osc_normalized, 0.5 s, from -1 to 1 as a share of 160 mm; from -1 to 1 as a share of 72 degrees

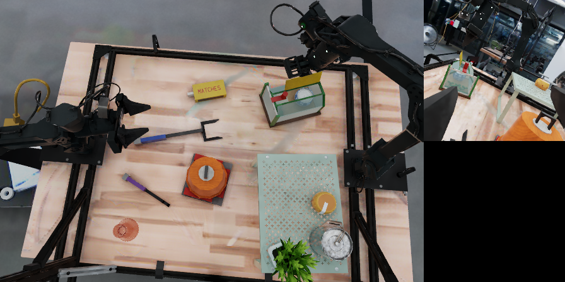R 258 -225 185, 16 8 -98, -39 92 1, 34. L 46 223 228, 20 -98 9, -89 -15 43, 80. Camera -200 25 1005, 25 2 -97, 9 -100 1

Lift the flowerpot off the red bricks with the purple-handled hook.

[-0.141, 0.062, -0.002, 0.051, -0.103, 0.027, 0.16, 0.000, 0.000, 0.000, 0.000, 0.000, 0.000, -1.00]
